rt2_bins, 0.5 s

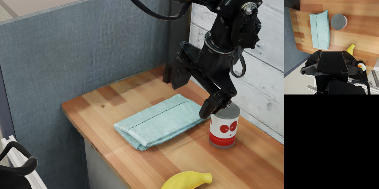R 287 11 123, -4 33 -94, 9 -94 -33, 49. Camera -28 -341 442, 45 69 -56, 84 -55 0

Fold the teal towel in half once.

1 128 128 128 128 128 128 0
